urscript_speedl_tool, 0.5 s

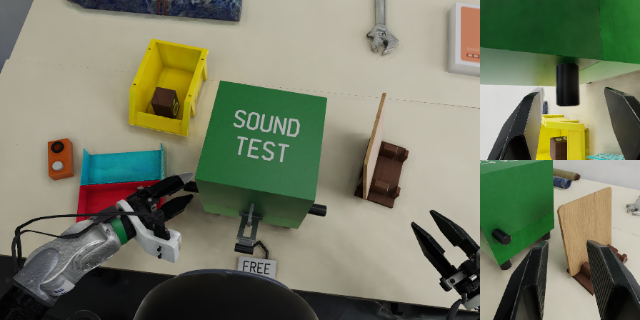R 258 509 124, -47 16 87, 88 1 48, 26. L -86 583 201, 76 28 58, -8 93 -35, 45. Camera 683, 0 92 40, 100 0 0

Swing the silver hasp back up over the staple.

speedl(in_tool([0.000, 0.000, 0.000, 0.00, 0.00, 0.00]), a=5) # right
rq_move(171) # right
speedl(in_tool([0.077, -0.146, -0.088, -0.25, 0.37, 0.37]), a=5) # left
rq_move(111) # left
